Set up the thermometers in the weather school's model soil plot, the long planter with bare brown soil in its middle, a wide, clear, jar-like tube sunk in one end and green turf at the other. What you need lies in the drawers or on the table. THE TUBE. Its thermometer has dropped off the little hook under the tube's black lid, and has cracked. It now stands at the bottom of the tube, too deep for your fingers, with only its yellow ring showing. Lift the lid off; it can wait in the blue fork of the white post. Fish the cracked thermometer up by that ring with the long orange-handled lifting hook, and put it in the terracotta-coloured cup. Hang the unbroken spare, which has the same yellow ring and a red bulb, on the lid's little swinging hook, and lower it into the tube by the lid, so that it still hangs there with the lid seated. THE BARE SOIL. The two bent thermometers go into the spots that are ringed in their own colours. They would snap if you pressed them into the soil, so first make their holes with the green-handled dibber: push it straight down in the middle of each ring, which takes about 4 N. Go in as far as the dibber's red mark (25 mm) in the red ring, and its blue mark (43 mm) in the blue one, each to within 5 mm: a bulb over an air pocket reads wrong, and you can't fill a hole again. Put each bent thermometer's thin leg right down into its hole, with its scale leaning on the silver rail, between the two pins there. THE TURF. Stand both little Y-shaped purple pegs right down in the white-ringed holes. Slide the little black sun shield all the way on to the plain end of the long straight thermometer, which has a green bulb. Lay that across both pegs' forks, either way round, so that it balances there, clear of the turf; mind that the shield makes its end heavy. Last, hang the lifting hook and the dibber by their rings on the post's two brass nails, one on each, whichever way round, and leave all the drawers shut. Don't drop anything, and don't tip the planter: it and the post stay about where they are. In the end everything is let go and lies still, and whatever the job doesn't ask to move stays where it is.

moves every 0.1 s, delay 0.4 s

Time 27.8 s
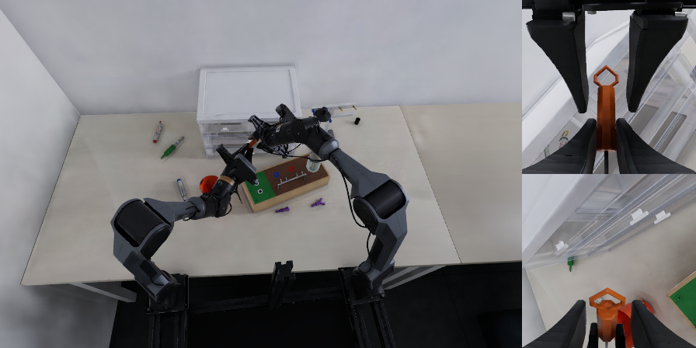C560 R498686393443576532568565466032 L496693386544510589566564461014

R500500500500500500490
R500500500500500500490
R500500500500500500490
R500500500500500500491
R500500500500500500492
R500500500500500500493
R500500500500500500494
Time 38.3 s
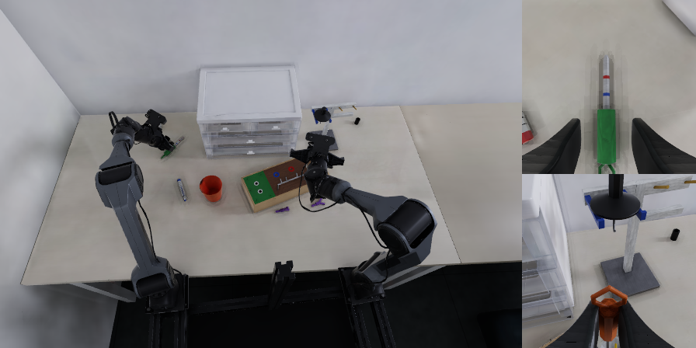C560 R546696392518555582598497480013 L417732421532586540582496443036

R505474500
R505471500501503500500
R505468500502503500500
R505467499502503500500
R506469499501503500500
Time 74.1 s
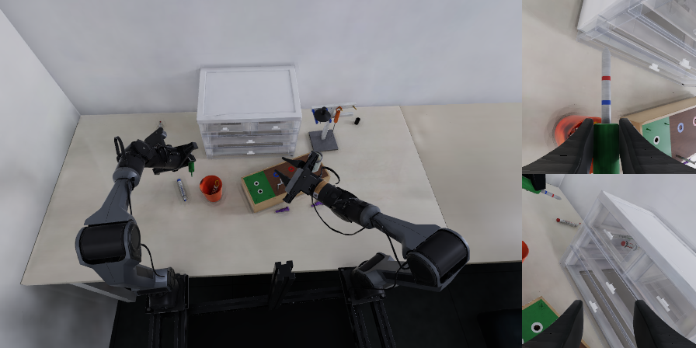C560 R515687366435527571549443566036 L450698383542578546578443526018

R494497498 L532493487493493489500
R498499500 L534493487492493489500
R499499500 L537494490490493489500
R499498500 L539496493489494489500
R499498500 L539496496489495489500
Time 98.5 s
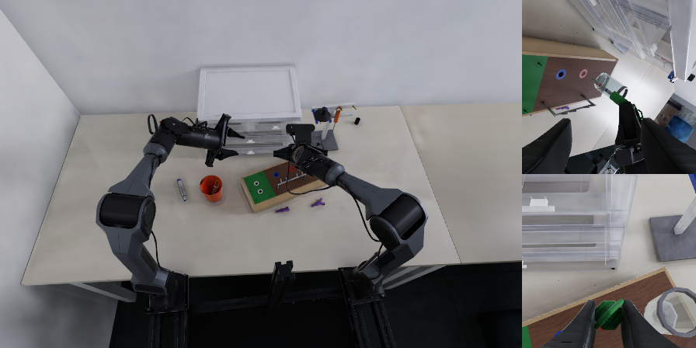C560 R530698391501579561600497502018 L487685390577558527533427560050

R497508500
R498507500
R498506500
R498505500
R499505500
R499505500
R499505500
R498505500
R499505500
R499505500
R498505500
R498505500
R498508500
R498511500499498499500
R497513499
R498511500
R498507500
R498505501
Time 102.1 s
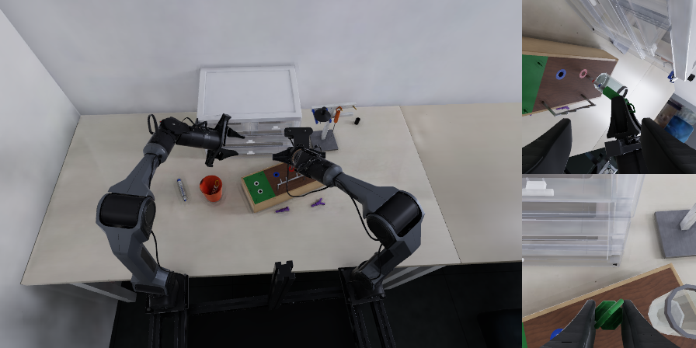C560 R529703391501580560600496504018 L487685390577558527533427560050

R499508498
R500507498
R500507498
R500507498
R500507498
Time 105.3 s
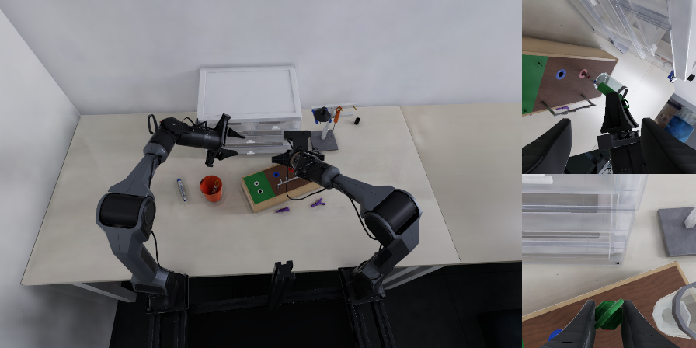C560 R528706391500580561600496504018 L487685390577558527533427560050

R501505500
R501504500
R500503500
R501503500
R501503500
R501504500
R500504500
R500504500
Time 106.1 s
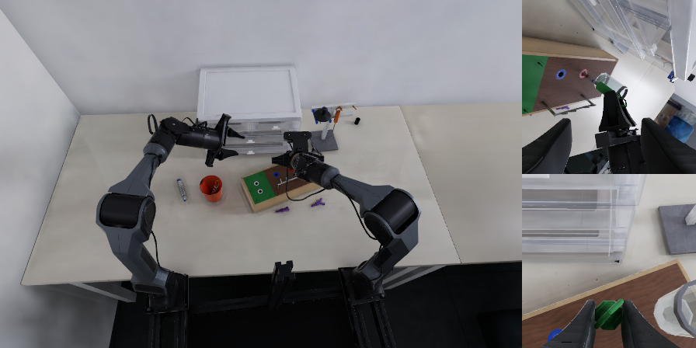C560 R529707391500580560600496504018 L487685390577558527533427560050

R501504500
R501504500
R500504500
R501504501
R501503501
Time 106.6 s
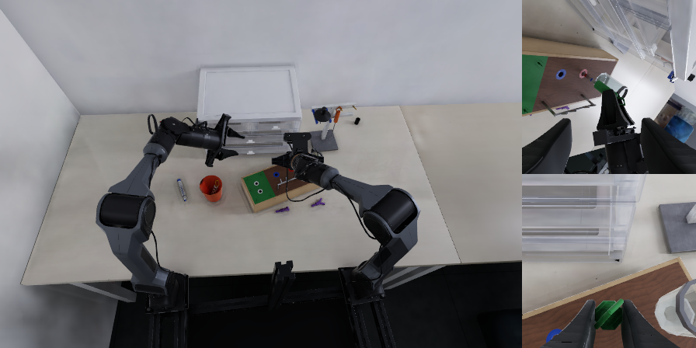C560 R529708391501580560600497504018 L487685390577558527533427560050

R501502500
R501501500
hold
hold
hold
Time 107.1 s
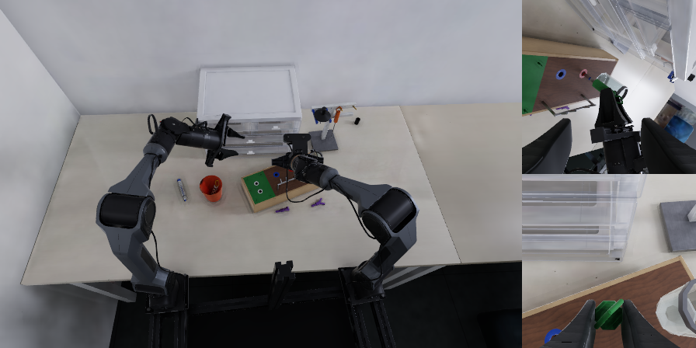C560 R529709391501580560600496504018 L487685390577558527533427560050

R500500501
R500501501
R501502501
hold
hold
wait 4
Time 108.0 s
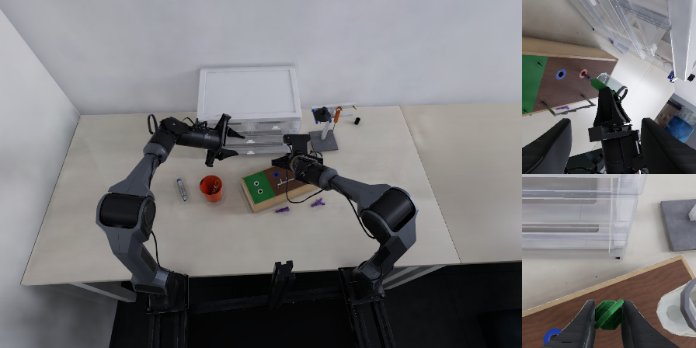C560 R528710391501580560600496504018 L487685390577558527533427560050

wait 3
R500496501
R501493501502500500500
R501493501
R500494501
R500494502
R500494502
R500494502
R500494502
R501494502
R501494502
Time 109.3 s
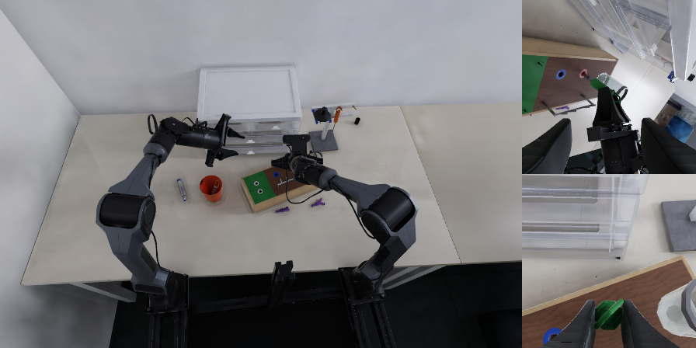C560 R528710391501580560600496505018 L487685390577558527533427560050

R500494501
R501494501
R500494502
R500494502
R500492501
R500490501
R500487501
R500483501500501501500
R501477501
R501472502
R501467501
R501463502
R501469502502501502500
R501477502502501502500
R500482503503500502500
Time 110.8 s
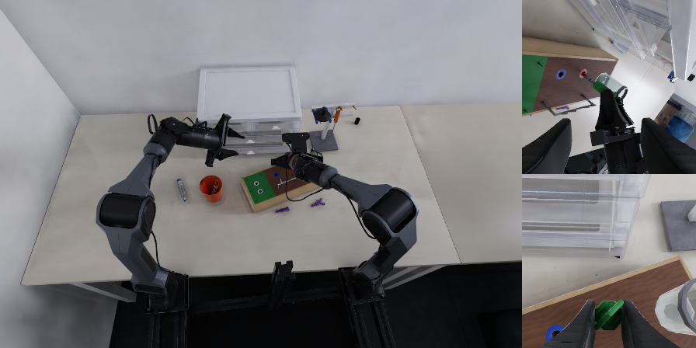C560 R528708390501581559600495505018 L487685390577558527533427560050

R499483504503500503500
R498483504504500503500
R499483504504501503500
R498483505504501504500
R498483504504501503500
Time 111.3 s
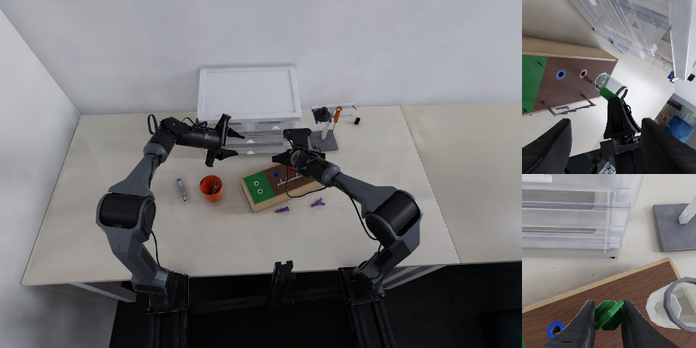C560 R529704390503582557600493505018 L487685390577558527533427560050

R498483504504500503500
R498483504504500503500
R498483504504500503500
R498483505504500503500
R498483505504500503500
R499485504503500503500
R499487504503501502500
R499488504503500502500
R499488504502500502500
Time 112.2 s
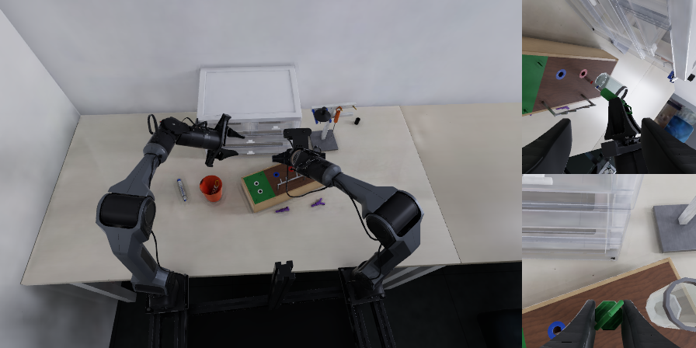C560 R529703390503582558600494504018 L487685390577558527533427560050

R499489503502500502500
R499489503502501502500
R499489503502501502500
R499489503502501502500
R499490503502500502500
R499490503502501502500
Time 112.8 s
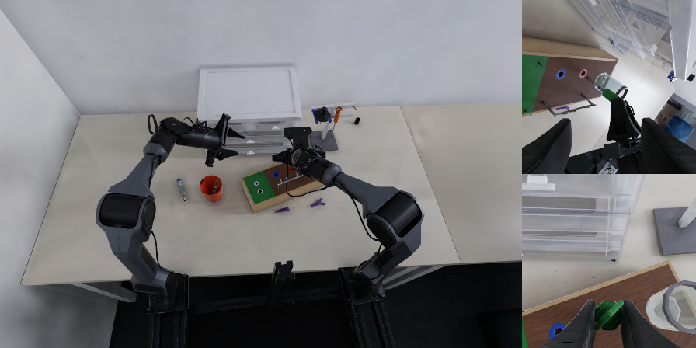C560 R529702390502581558600494505018 L487685390577558527533427560050

R498490503502501502500
R499490503502501503500
R499490503502500502500
R498490503502500502500
R498490503502500502500
R498490503502500502500
R499475503502500502500 L499504488500500501511
R499460502502501502500 L498507475500501502511
R499455502502501502500 L497508472500502502505
R508453502502501503500 L499505483
R516455503501501502500 L500502494
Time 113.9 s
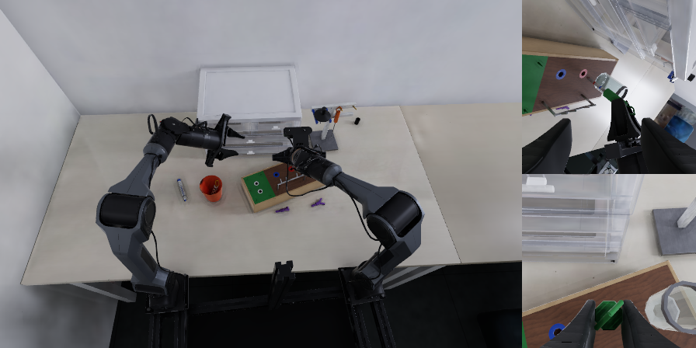C560 R529701390503581558600493504018 L486685390577558527533428560052

R519459503
R527470506501503502500
R535480507501503502500
R541486509500504502500
R530489507501503502500
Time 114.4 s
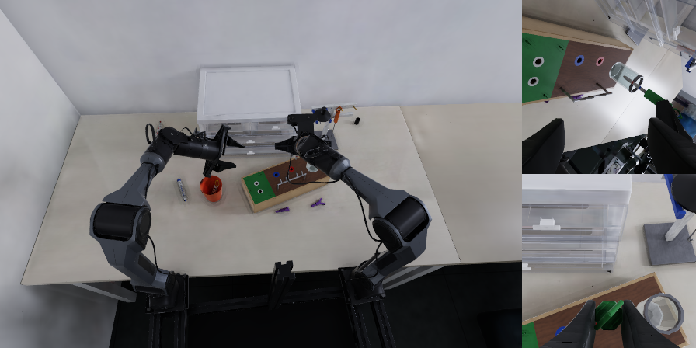C560 R531687392503581558600494503018 L486687382577559524536429561060

R529491507501503502500
R533491508502503502500
R539491510502503502500
R529491508503502502500
R528491509504502502500
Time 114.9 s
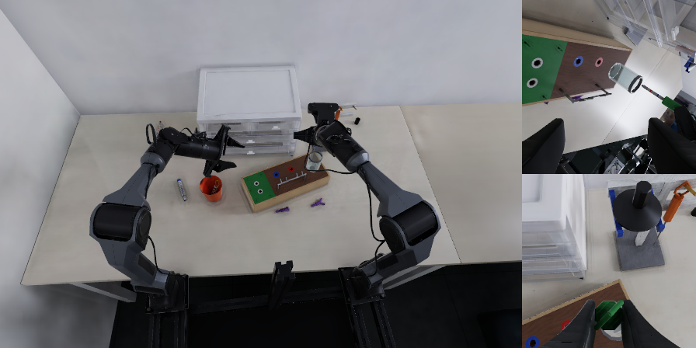C560 R545683395506582556600495497018 L486687382576559525536429560060

R531491511504502502500
R538491513504503501500
R528491511504502501500
R526495516504501501500
R527500522503501501500
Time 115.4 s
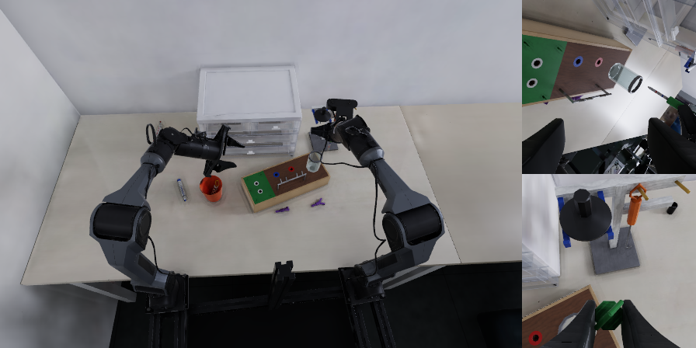C560 R559683398508583555600495492018 L486687382576559525536429560060

R532502527503501501500
R523499522503500501500
R519501526504499501500
R518504531504498501500
R519506534504498501500
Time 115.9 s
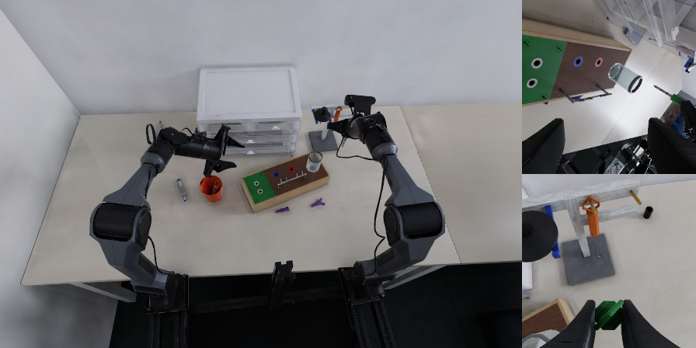C560 R573685403511583554599495488018 L486687382576559525536429560060

R517506532504498500500
R514504529504497500500
R512501526504498500500
R508498524505498501500
R505496521505499501500
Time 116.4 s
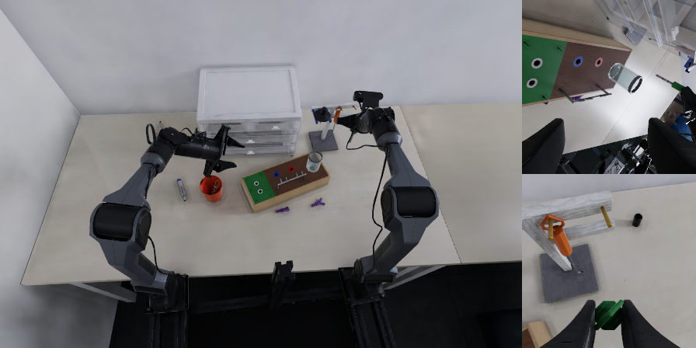C560 R582691413510584553599495488018 L486687382576559525536429560060

R503494519505499501500
R502492515505500500500
R502491514505500500500
R501491514505500500500
R500492516505500500500
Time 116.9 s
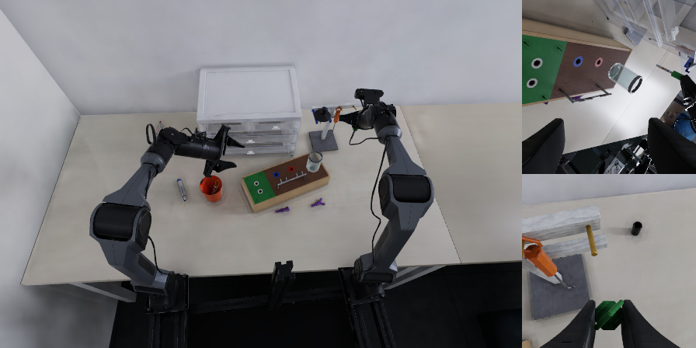C560 R585696420509585552599495491018 L486687382576559525536429560060

R500492516505500501500
R500492515505500501500
R499490511505500500500
R499489509505500500500
R499488508505500500500
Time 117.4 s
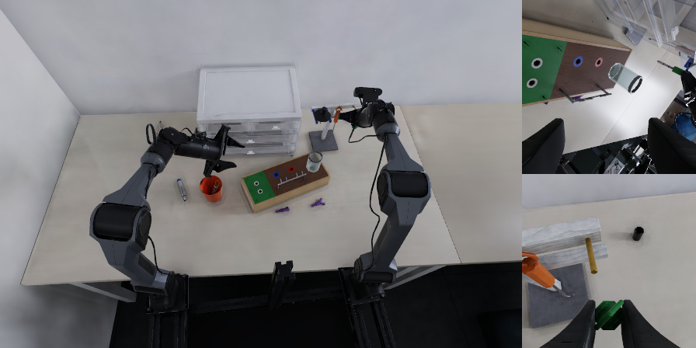C560 R585698423508585553600495491018 L486687382576559525536429560060

R499488508504500500500
R499488508504500501500
R499489507504500501500
R499490506504500500500
R499491505504500500500
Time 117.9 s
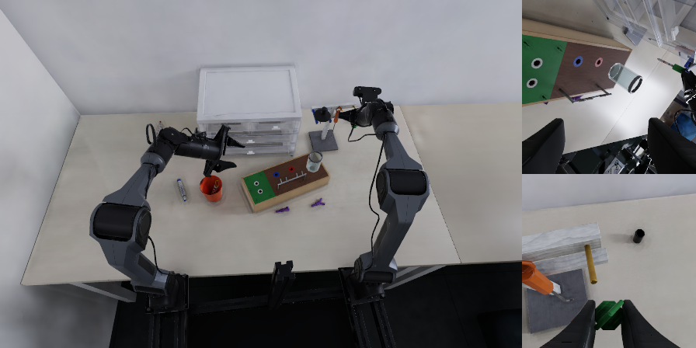C560 R586698425508585553600496491018 L486687382576559525536429560060

R499491505504500500500
R499491505504500501500
R499491505504500501500
R499491505503500500500
R499491505503500500500
R499491505504500500500
R499491505504500501500
R499491505503500501500
R499492505503500500500
R500493504
R499493504
R499493504
R499493504
R499493504
R499493504
R499494504
R499494503
R499495502
R500496502
R500496502
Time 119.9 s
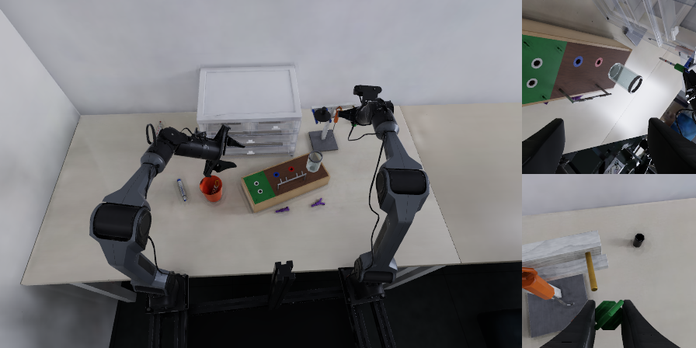C560 R586697426508584554599496491018 L486687382576559525536429560060

R499495502
R499494503
R499494503
R499494503
R500495502
R500496501
R500497501
R500498500
R500498500
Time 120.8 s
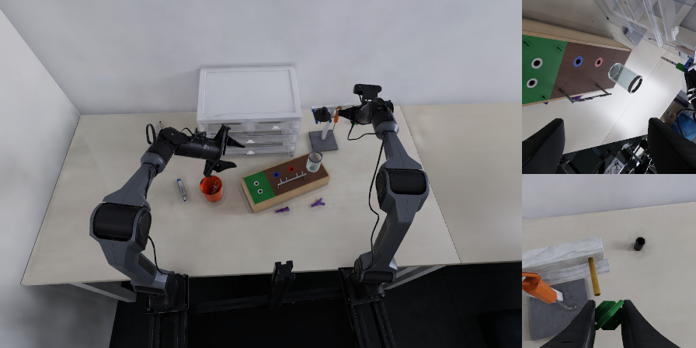C560 R585696426508583555600496491018 L486687382576559525536429560060

R500498500
R500498500
R500498501
R500498501
R500498500
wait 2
R498501505501501500500
R497503510502502499500
R497504513
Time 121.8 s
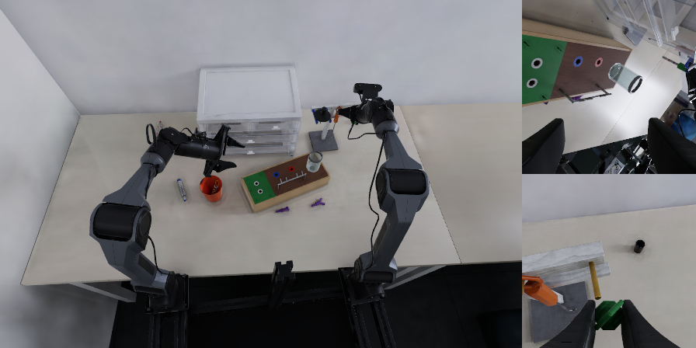C560 R585696427508583556600496491018 L486687382576559525536429560060

R498504514
R499502510
R501501509
R501501509
R500501510
R500504508
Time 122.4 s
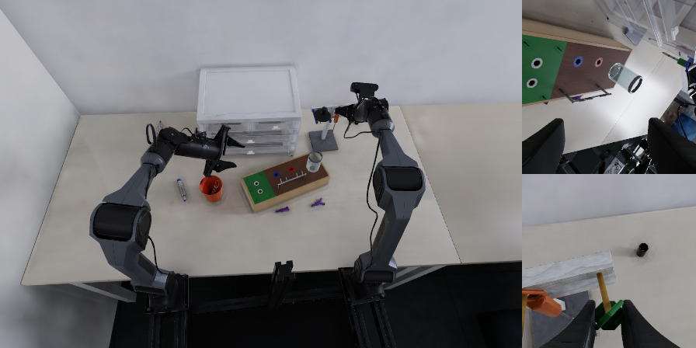C560 R584698430510582556599496489018 L486687382576559525536429560060

R500506505
R500506503
R501503503
R501502502
R501503501
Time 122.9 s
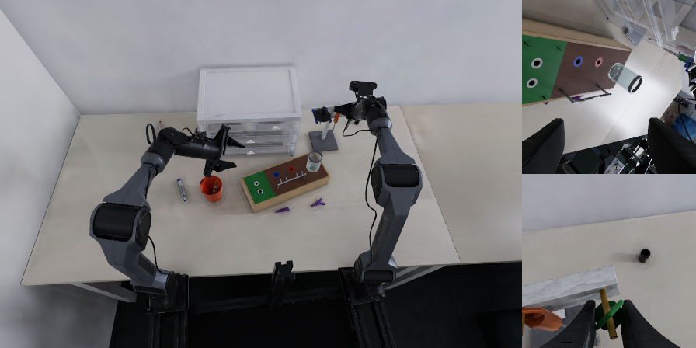C560 R584699433510582556599496489018 L486687382576559525536428560060

R501502501
R501502501
R501502501
R501502501
R501502501
R501502501
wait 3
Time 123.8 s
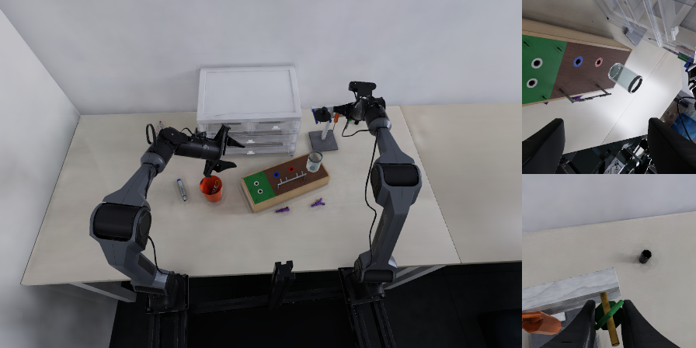C560 R583699433510582557599496489018 L486687382576559525536428560060

R500501499500500500514
R500501500500500500514
R500501500500500500509
hold
hold
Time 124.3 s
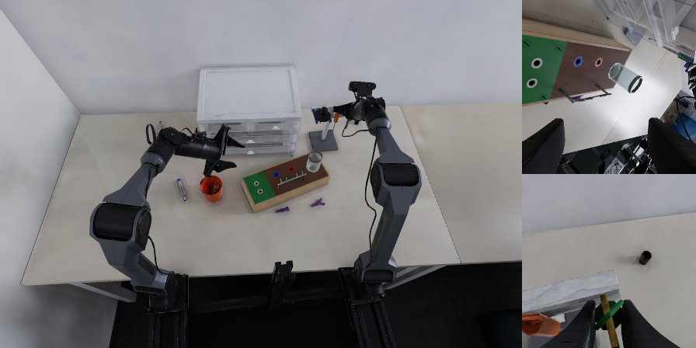C560 R584700434510581557599496489020 L486687382576559525536428560060

hold
hold
hold
hold
R499491491
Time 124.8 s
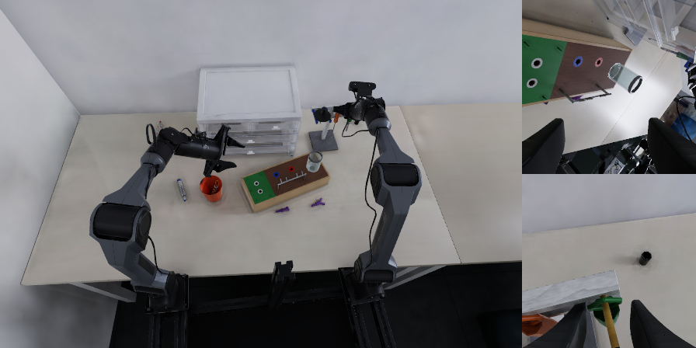C560 R584700434510581557599496489031 L486687382576559525536428560060

R498482483
R496474475499499499500
R494470470499499498500
R490479463496495495500
R487490458493491493500
R486498458491490492500
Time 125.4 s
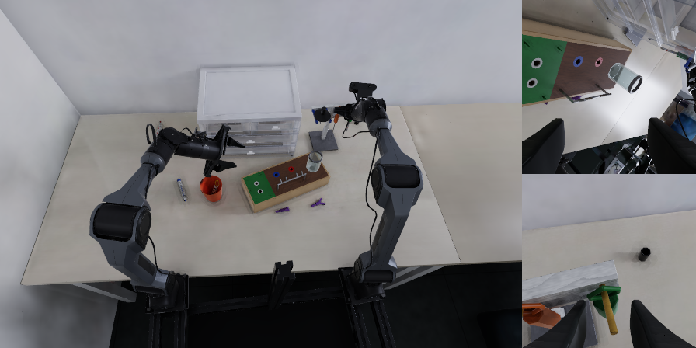C560 R583698431510582557599496489031 L486687382576559525536428560060

R487500457491488491500
R487500456492488491500
R487499456493487491500
R486499455493487491500
R486499455493486490500
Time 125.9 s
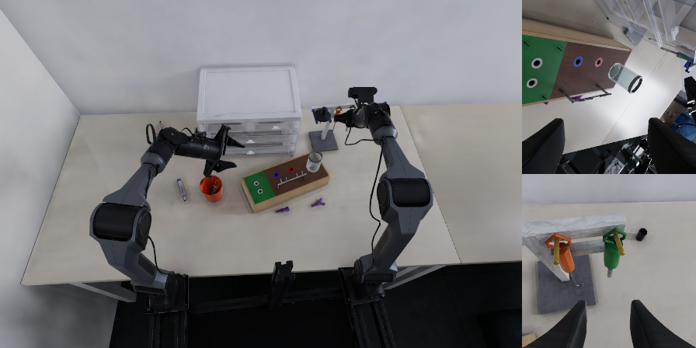C560 R580692417511584553599488498031 L486687382576559525536428560060

R487499457493486491500
R486500458494485490500
R484502457494484490500
R487502464495486492500
R485504465494484491500
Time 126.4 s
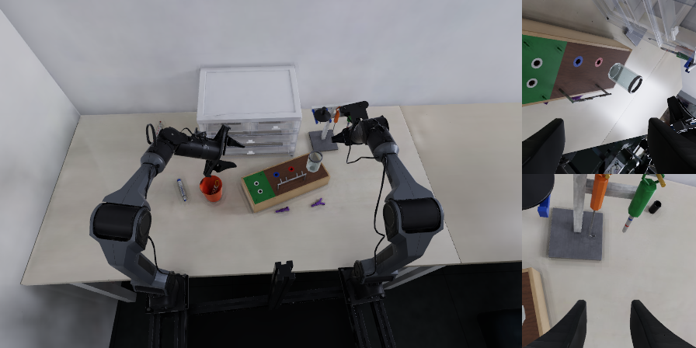C560 R574692399512587548596477517031 L486687382576559525536428560060

R482506465493482491500
R478509465492480490500
R476512467492479489500
R476513471492478489500
R476514474491478489500
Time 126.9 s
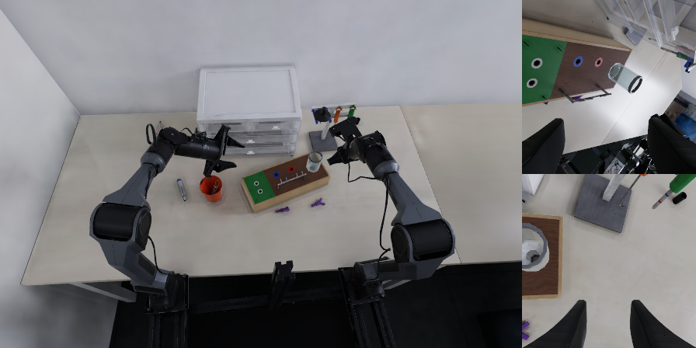C560 R568693384512588546586468539031 L486687382576559525536428560060

R476515478491479490500
R475515480491479490500
R475518482491479489500
R475520484490479488500
R475522485489479488500
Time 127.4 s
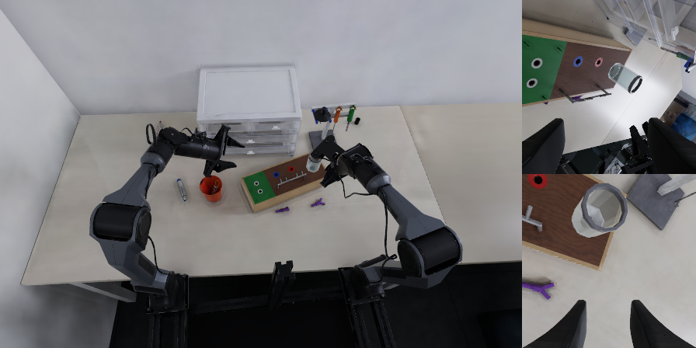C560 R558699372511590541565462566031 L486687382576559525536428560060

R475522486489479488500
R474521487490479488500
R473519489491479488500
R473518489492480487500
R473518490492480487500
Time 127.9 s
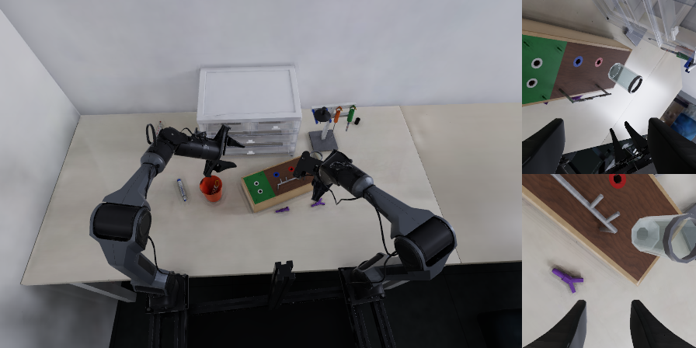C560 R546706365512593535537463585031 L486687382576559525536428560060

R473518489493479487500
R473518489493479487500
R472518489493479487500
R472518490493480487500
R482512493495486491500
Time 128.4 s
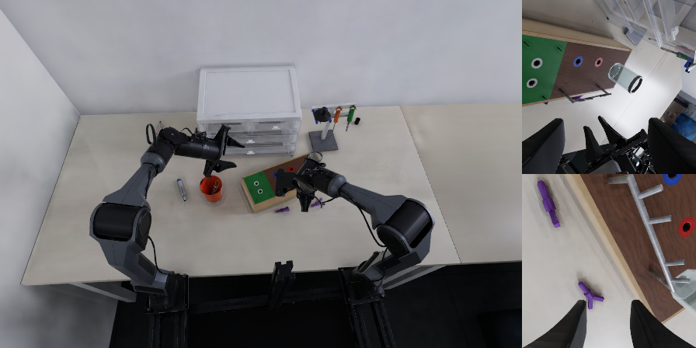C560 R534715360517594530504469595031 L486687382576559525536428560060

R485511493496488492500
R486510493497489492500
R486510494497489492500
R489507494497491493500
R493507496498493494500
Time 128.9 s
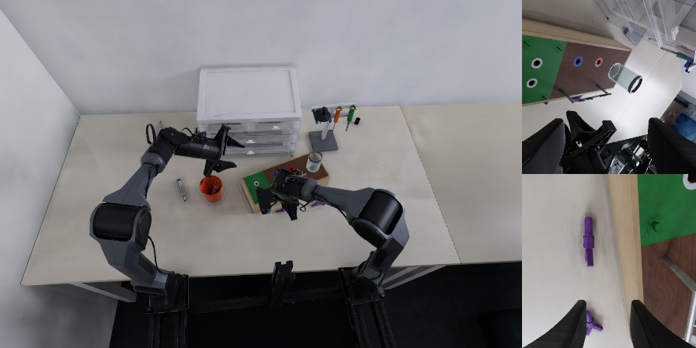C560 R523723356523593528474478594031 L486687382576559525536428560060

R497507497498496495500
R499508498498497496500
R499507498499497497500
R498506499499497497500
R497507499499497498500
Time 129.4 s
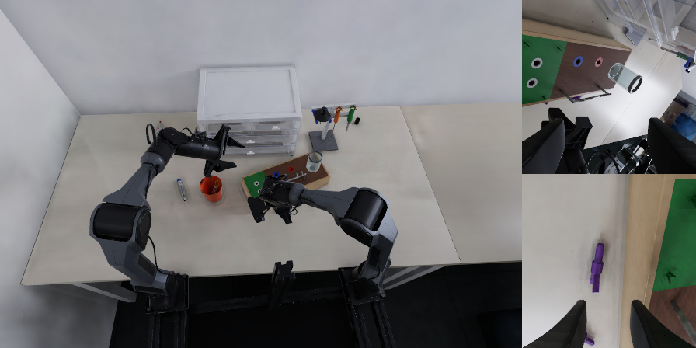C560 R518727353525592529460482590031 L486687382576559525536428560060

R497507499499498498500
R497504499
R498501500
hold
hold
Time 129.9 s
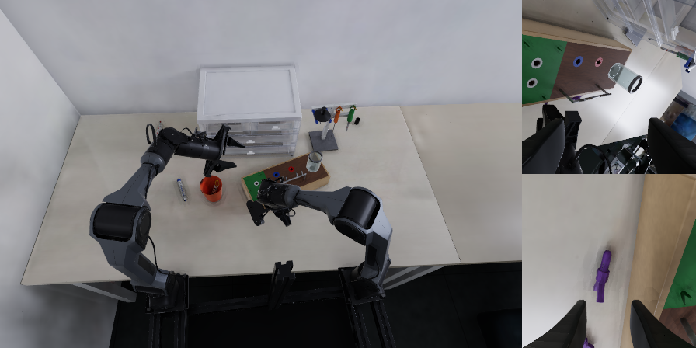C560 R517731353528592529457485589031 L486687382576559525536428560060

hold
R501508501
R503516501500499499500
R504519501
R505519500
R505516500
R505513500
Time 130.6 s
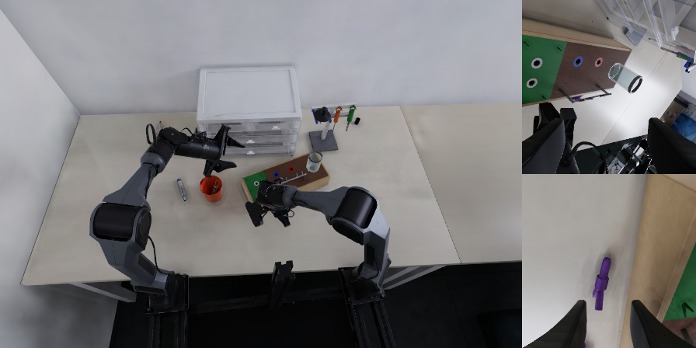C560 R517732353528592529456485588031 L486687382576559525536428560060

R505510500
R506509501
R507509501
R507510501
R507510501
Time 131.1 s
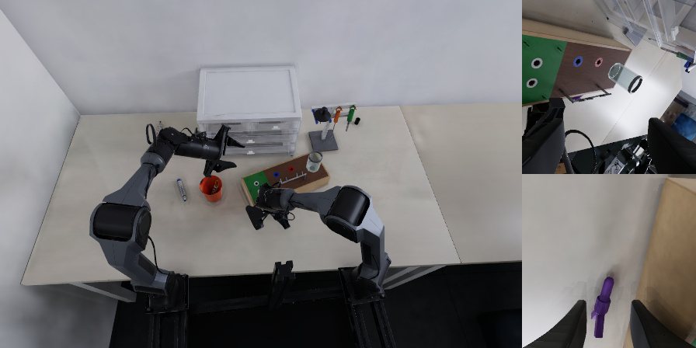C560 R517739353527592530454485587031 L486687382576559525536428560060

R506508501
R505505501
R505503501
R504503501
R504503501
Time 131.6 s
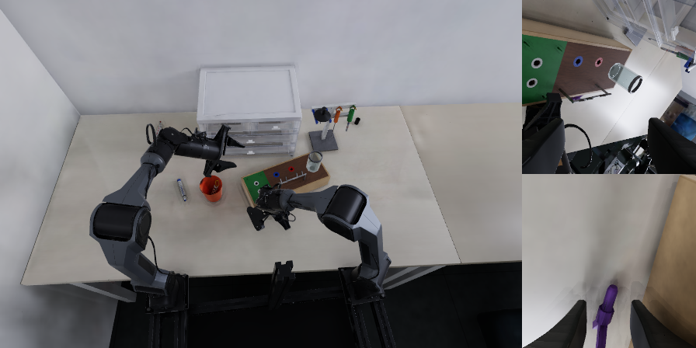C560 R518742353527592530454485587031 L486687382576559525536428560060

R505503501
R504503501
R504503501
R505503501
R504503501
R504503501
R504502501
R504502501
R506504501
R507505501
R507504501
R506503501
R506503501
R506503501
R506503501
R506503501
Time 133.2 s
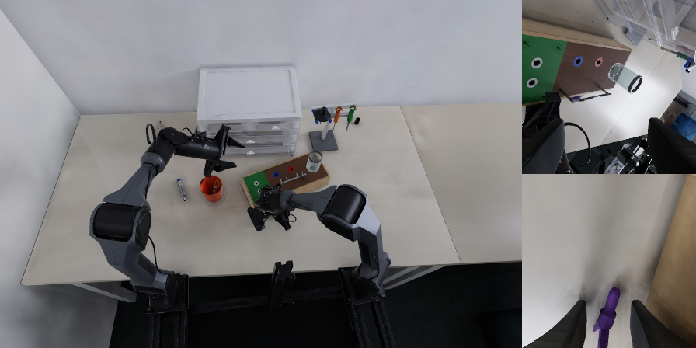C560 R518742353527592530454485587031 L486687382576559525536428560060

R506503501
R505503501
R505502501
R505502501
R505502501
R505502501
R505502501
R505502501
R505503501500501499495
R505503501500501499495
R504503500500500499490
R502502498499500499490
R501502498499500499490
R500502498499500500491
R500502497499499500492
R500502497499499500494
R500502497499499500494
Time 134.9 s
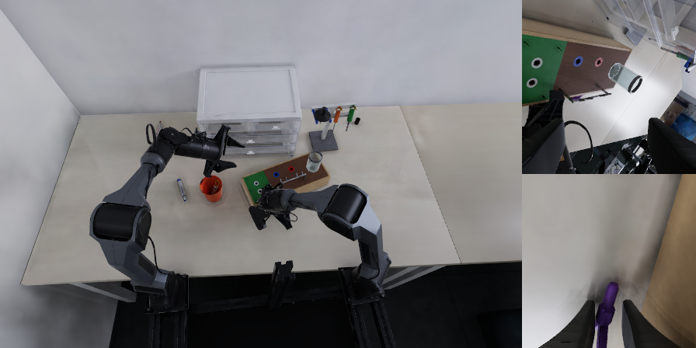C560 R519743354528591530455485588017 L486687382576559525536428560060

R500502497499499500495
R500502497499499500505
R500502497
R500501498
R500501498
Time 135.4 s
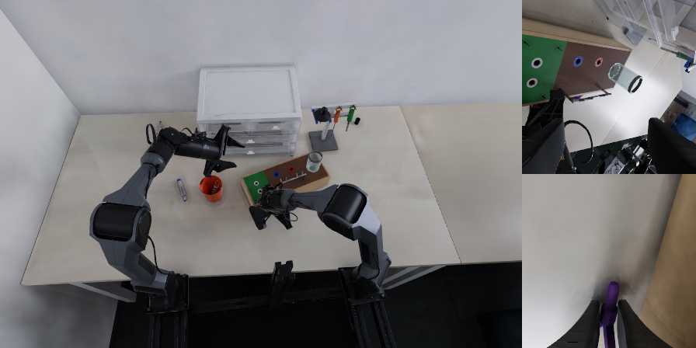C560 R519743354528591530455485588012 L486687382576559525536428560060

R500501498
R498494496500501499500
R497486494500502499500
R495486489500509500500
R494486485501516500500
R491486485502522501500
R490488485503524501500
R491490485503524501500
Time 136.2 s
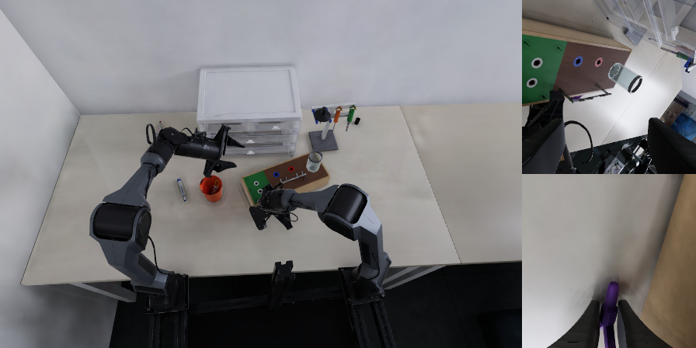C560 R520743354528591530455485588012 L486687382576559525536428560060

R493493484502524500500
R494493489501517500500
R494494490501515500500
R494494490501514500500
R494494491502513500500
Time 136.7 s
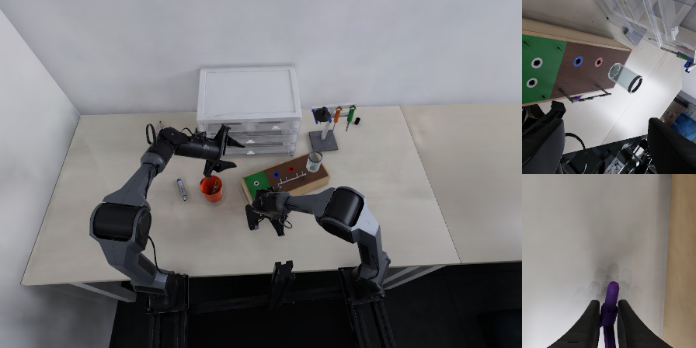C560 R517741348535591523480483597012 L486687382576559525536428560060

R495496493501510500500
R495499495501506500500
R496501497501504500500
R496500498501503500500
R495498498
